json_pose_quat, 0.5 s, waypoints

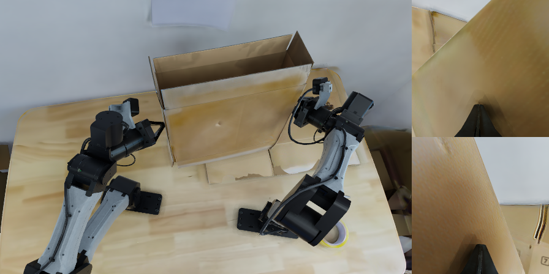R 339 -216 240, 57 77 -29, 62 -64 -45, 0. L 188 137 256, 71 -48 -51, 5 -69 72, 0. Camera -99 -40 970, 36 6 -93, 16 -99 0
{"right": {"position": [0.339, -0.216, 0.240], "rotation": [0.388, -0.785, -0.173, -0.451], "gripper": 0.000}, "left": {"position": [0.188, 0.137, 0.256], "rotation": [0.352, 0.852, 0.173, 0.346], "gripper": 0.000}}

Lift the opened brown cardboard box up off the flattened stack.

{"right": {"position": [0.343, -0.182, 0.232], "rotation": [0.463, -0.740, -0.225, -0.434]}, "left": {"position": [0.184, 0.122, 0.236], "rotation": [0.375, 0.844, 0.168, 0.345]}}
